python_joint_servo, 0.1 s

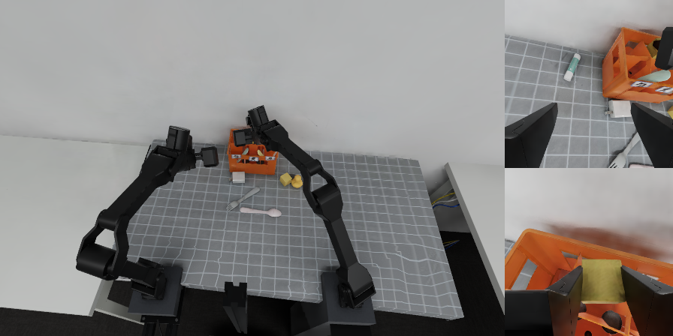R joints 32 141 126 -29 9 13, 565 13 138, 67 24 -70, 28 -96 -6, 29. L joints -15 82 66 -30 0 -21, 388 200 211, 68 -18 -71, 0 -97 25, 66. Camera -162 3 959, 57 1 -82, 4 -100 2
right.servo_j([0.552, 2.468, 2.191, -0.512, 0.149, 0.225])
right.gripper.move(0.029)
left.servo_j([-0.257, 1.426, 1.148, -0.516, -0.001, -0.360])
left.gripper.move(0.066)

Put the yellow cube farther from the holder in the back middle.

right.servo_j([0.554, 2.486, 2.189, -0.508, 0.156, 0.218])
right.gripper.move(0.025)
